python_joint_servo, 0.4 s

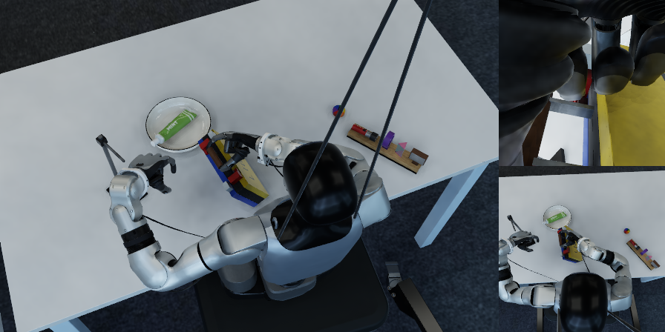R joints -45 -17 50 -21 19 64 -3, 274 116 155, -26 93 -25, 97 26 -2, 58, tips -36 59 134, -34 133 130, -32 75 77, -47 78 73, -57 80 60. L joints 3 62 28 -4 -2 -26 -73, 229 244 187, -22 -46 -86, 91 -42 -1, 42, tips 11 70 134, 10 125 131, 14 82 77, 29 84 75, 42 84 66. Camera -418 243 1305, 49 -14 -86, -28 -96 0
right.servo_j([-0.790, -0.289, 0.879, -0.366, 0.332, 1.111, -0.044])
right.gripper.move(0.058)
right.move_thumb(-0.036, 0.059, 0.134)
right.move_index(-0.034, 0.133, 0.130)
right.move_middle(-0.032, 0.075, 0.077)
right.move_ring(-0.047, 0.078, 0.073)
right.move_little(-0.057, 0.080, 0.060)
left.servo_j([0.054, 1.079, 0.483, -0.065, -0.043, -0.456, -1.277])
left.gripper.move(0.042)
left.move_thumb(0.011, 0.070, 0.134)
left.move_index(0.010, 0.125, 0.131)
left.move_middle(0.014, 0.082, 0.077)
left.move_ring(0.029, 0.084, 0.075)
left.move_little(0.042, 0.084, 0.066)

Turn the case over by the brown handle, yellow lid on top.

right.servo_j([-0.948, -0.299, 1.045, -0.150, 0.282, 0.761, 0.195])
right.gripper.move(0.016)
